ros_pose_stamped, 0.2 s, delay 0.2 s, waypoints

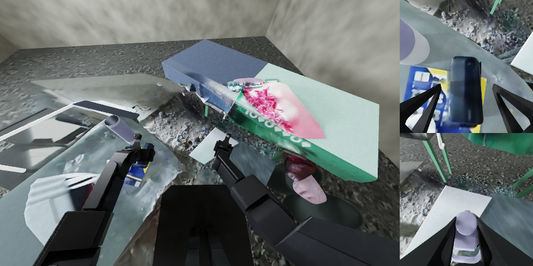R 526 -147 113, 71 -29 -65, -39 -92 -1, 37. L 446 328 175, 47 -6 -88, -11 -99 1, 98. Base. Camera 218 26 790, 50 -2 -87, -1 -100 1
right_pose: {position: {x: 0.5259, y: -0.1473, z: 0.1132}, orientation: {x: 0.888, y: -0.185, z: 0.414, w: 0.079}}
right_gripper: {position: 0.0365}
left_pose: {position: {x: 0.4455, y: 0.3277, z: 0.1753}, orientation: {x: 0.969, y: -0.051, z: 0.241, w: 0.017}}
left_gripper: {position: 0.0984}
base: {forward: 0.0000, left: 0.0000, turn_left: 0.000}

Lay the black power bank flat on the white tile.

right_pose: {position: {x: 0.5261, y: -0.1477, z: 0.1133}, orientation: {x: 0.885, y: -0.187, z: 0.417, w: 0.084}}
right_gripper: {position: 0.0000}
left_pose: {position: {x: 0.4454, y: 0.3285, z: 0.1675}, orientation: {x: 0.969, y: -0.052, z: 0.241, w: 0.016}}
left_gripper: {position: 0.0999}
base: {forward: 0.0000, left: 0.0000, turn_left: -0.001}
